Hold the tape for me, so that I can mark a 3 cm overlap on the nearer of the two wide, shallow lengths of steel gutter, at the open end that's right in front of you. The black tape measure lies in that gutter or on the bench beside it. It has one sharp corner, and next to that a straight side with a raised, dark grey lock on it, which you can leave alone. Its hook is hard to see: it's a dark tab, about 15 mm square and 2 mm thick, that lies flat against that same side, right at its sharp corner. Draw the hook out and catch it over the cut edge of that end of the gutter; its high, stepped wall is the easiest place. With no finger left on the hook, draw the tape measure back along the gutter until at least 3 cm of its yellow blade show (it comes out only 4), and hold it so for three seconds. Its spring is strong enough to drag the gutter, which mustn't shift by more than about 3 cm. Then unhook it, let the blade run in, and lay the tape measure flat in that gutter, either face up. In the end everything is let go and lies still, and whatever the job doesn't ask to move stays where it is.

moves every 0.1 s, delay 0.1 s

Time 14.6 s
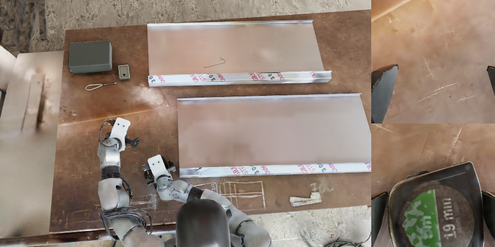C568 R477779316474572565593500537082e528730271 L448764342520580556593502464081e451716273

R500504501
R500504502
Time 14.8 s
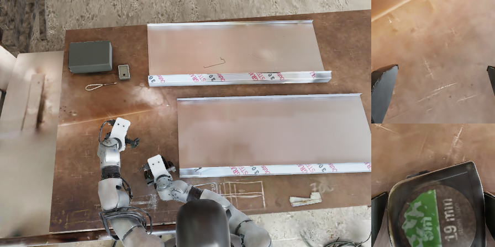C568 R477780316474572565593500537082e528730271 L448764342520580556593502464081e451716273

R500504502
R500503501
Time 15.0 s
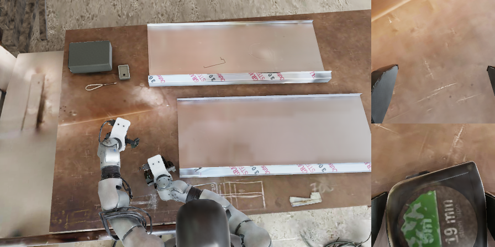C568 R477780316474572565593500537082e527730271 L448764342520580556593502464081e451716273

R500502500
hold
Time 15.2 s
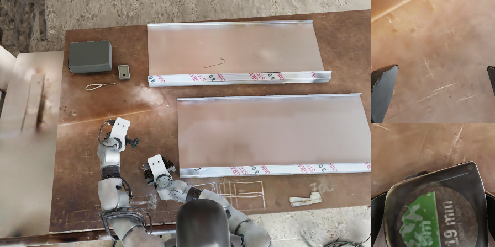C568 R477781316474572565593500537082e527730270 L448764342520580556593502464081e451716273

R500501500500500499460
R500501500500500499460
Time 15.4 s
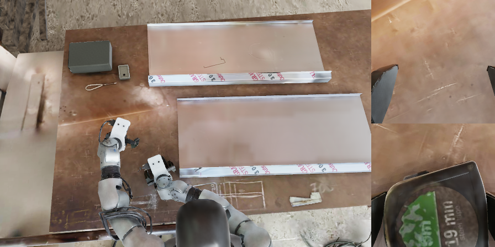C568 R477781316474572565593499537077e527730270 L448764342520580556593502464081e451716273

R500501500500500500460
R500501500500500500460
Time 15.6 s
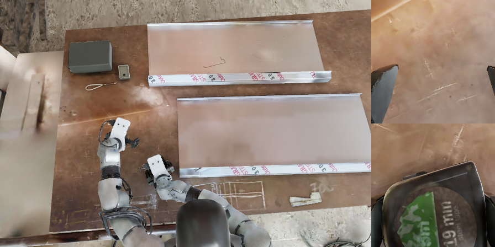C568 R477781316475572565593499537073e527729270 L448764342520580556593502464081e451716273

R500501500500500500460
hold
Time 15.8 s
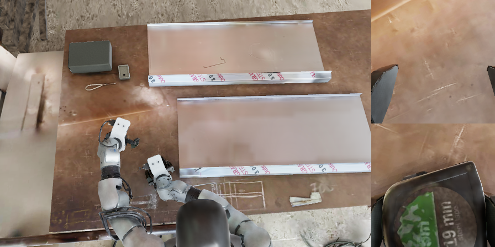C568 R476781316474572565593499537073e527729270 L448764342520580556593502464081e451716273

hold
hold
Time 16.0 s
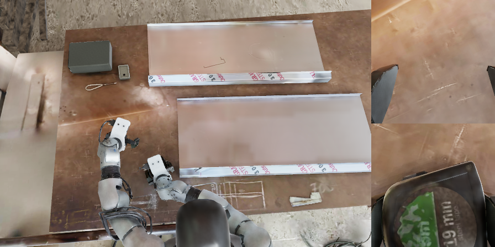C568 R476781316474571565593499537073e526729270 L448764342520580556593502464081e451716273

hold
R502498498 L500500500500500500460
R502496497 L500500500500500500460
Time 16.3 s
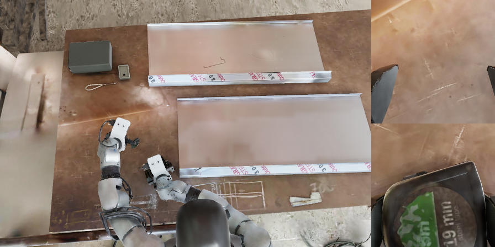C568 R476781316474571565593499537073e527729270 L448764342520580556593502464074e451716273

R503493490500499500490 L500500500500500500460
R502490484500498501490 L500500500500500500460
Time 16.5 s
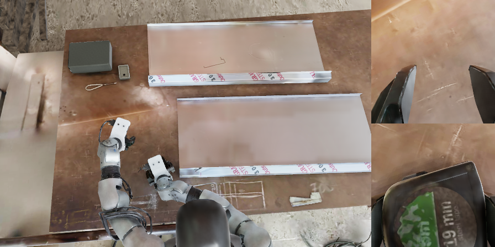C568 R478781316475572565593498537073e528730270 L448764342520580556593502464041e451716273

R501488473500495501490 L514501498499505500465
R500486465500493502490 L527502496499510499483
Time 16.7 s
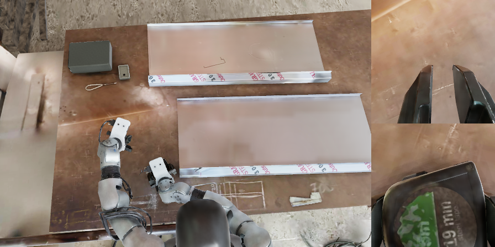C568 R479780313475572565592498538073e531733270 L448764342521580556593502463009e451716273

R502487459500492502490 L551505493498519498500
R503488458501491502490 L568506491497525497500
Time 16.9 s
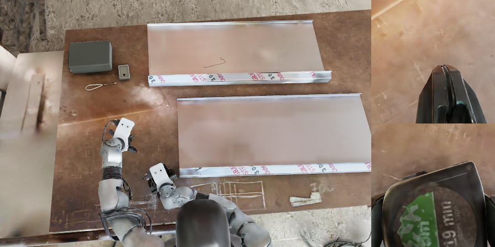C568 R480779306473573563591498542073e535736268 L454765341525581553590502456000e450716273

R507489463502490502490 L578506489496528497500
R511491469502490502490 L581506487496529497500
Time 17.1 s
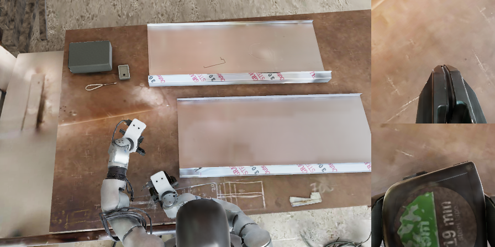C568 R482778298469572562588497548073e539739266 L469766339536582546579499439000e452718274

R517492479502489502490 L577506488497527497500
R520493485502489503490 L573508489497525498500
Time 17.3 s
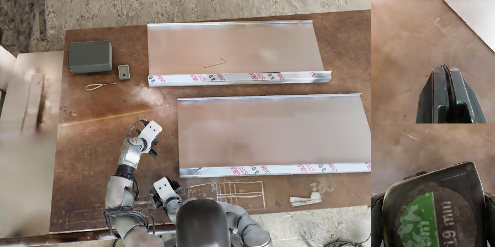C568 R485777294465571561585496553073e545741265 L484767336545581537568496426000e456719276

R520493490502490503490e531504496 L562514491498517499500
R517493491502490503490e528503495 L552520493499509500500
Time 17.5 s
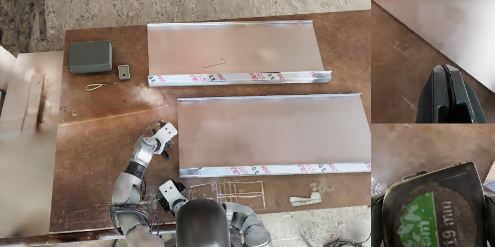C568 R489777293463571560582495557073e549741265 L494768334550581530559494420000e459720278

R511492496502493503490 L535523496e523518502
R509492501502496503490 L525524497e521517500
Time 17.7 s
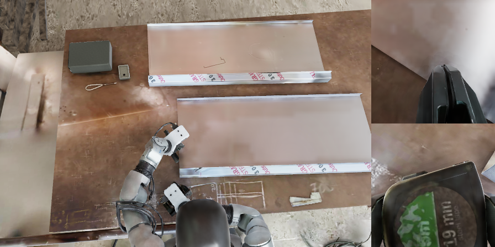C568 R492777291459571558579495562073e554742264 L503772332552581526554493416000e464722279

R502494499500498503490 L511519501
R501495500 L504514503
